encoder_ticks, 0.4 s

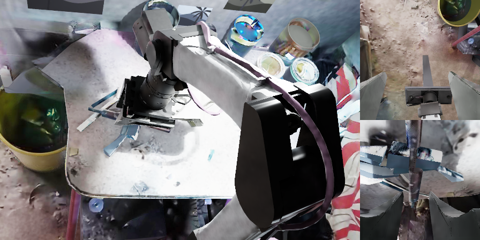R joints 14 100 63 -53 -5 113, 291 -109 50, -2 8 -100, -99 15 3, 35. L joints 10 86 110 -87 4 9, 277 272 315, 46 1 -89, 0 -100 -1, 87. Camera -3 7 711, 37 -31 -88, -12 -95 28
2210,3184,2769,1440,1995,3334,35,2162,3029,3305,1056,2098,2155,87

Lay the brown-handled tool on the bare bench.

2225,3199,2749,1474,2016,3348,36,2162,3029,3305,1056,2098,2155,87
